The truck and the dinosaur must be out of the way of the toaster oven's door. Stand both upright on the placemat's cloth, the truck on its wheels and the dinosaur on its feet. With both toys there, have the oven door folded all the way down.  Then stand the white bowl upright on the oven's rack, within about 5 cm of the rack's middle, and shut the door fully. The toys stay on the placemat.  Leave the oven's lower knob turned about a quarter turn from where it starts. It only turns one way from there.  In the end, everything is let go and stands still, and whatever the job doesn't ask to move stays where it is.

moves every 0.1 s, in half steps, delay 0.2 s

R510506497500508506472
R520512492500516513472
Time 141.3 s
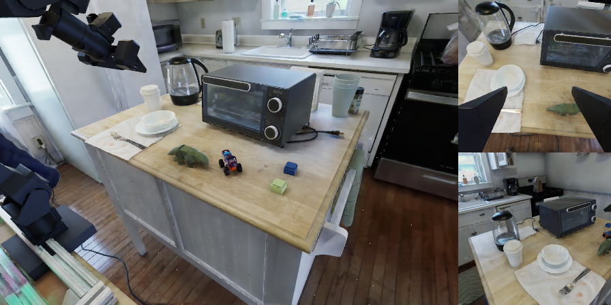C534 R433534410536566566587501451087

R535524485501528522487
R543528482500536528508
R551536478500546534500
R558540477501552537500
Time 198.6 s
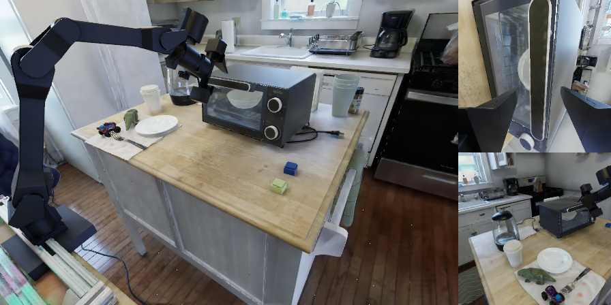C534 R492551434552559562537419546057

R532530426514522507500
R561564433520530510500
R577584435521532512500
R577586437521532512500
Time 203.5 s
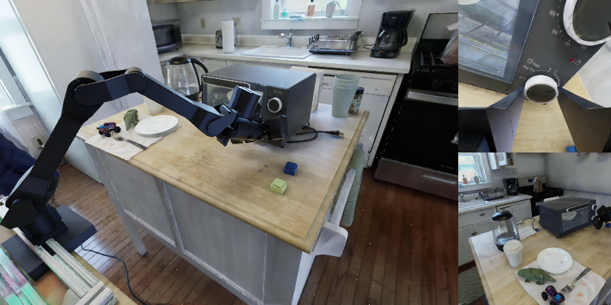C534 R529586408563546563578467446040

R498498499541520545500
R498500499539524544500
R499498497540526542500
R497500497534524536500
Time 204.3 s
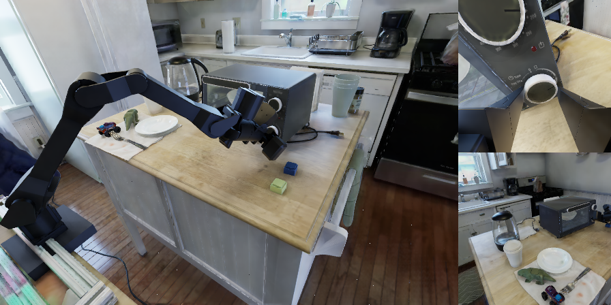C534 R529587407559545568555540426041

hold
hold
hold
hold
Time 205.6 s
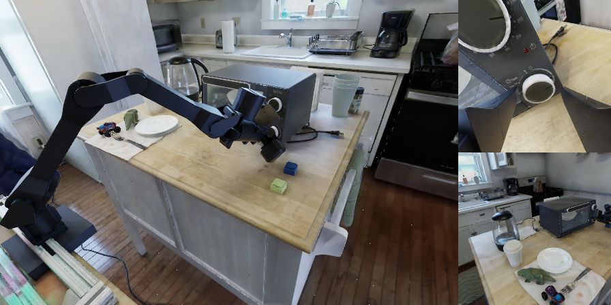C534 R529587407558545568550546426057

R465474463500512500500
R455464454500516500500
R451462459500518500500
R453464466500518500500
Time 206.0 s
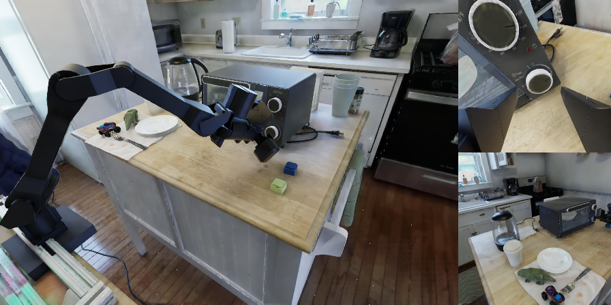C534 R524583402562545565546546424057

R467474473500514500500
R477484483500508500500
R488492491
R495498496
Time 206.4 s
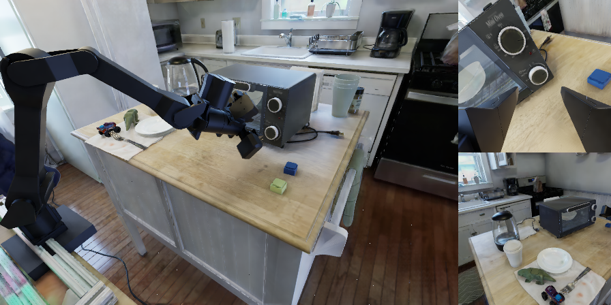C534 R516576396568545558538546420057

hold
hold
hold
hold
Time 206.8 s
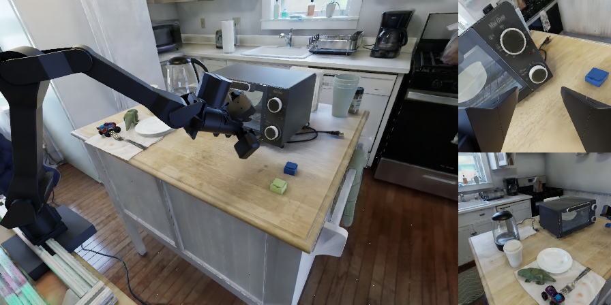C534 R515575395569545557537546419057

hold
hold
hold
hold
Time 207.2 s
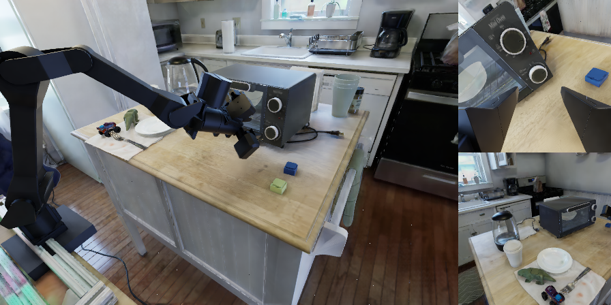C534 R515575395569545557537546419057

hold
hold
hold
hold
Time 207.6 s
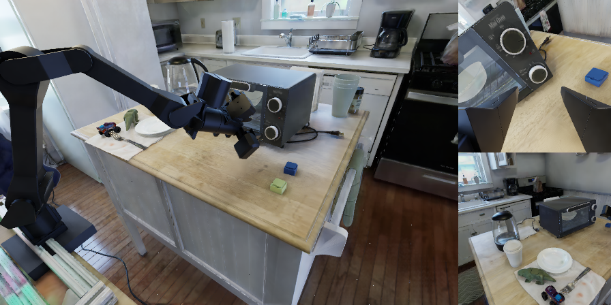C534 R515575395569545557537546419057

hold
hold
hold
hold
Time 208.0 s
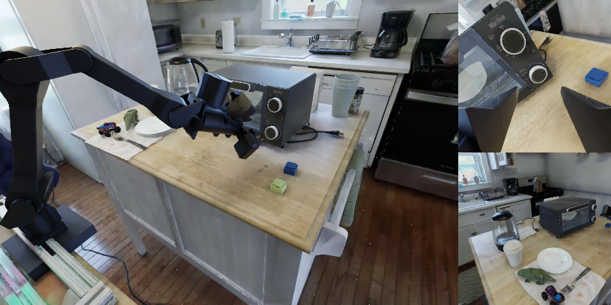C534 R515575395569545557537546419057

done
